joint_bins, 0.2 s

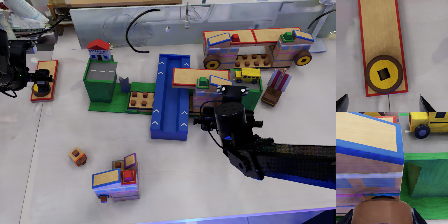R joints 27 101 46 24 27 17, 434 -169 73, 87 -6 -50, -8 -100 -1, 51. L joints 8 119 96 -35 5 9, 519 363 78, 50 -2 -87, -4 -100 0, 70. Camera -2 0 710, 56 -2 -83, -2 -100 1

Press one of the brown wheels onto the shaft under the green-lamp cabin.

127 129 130 129 129 128 31 128 128 128 128 128 128 205
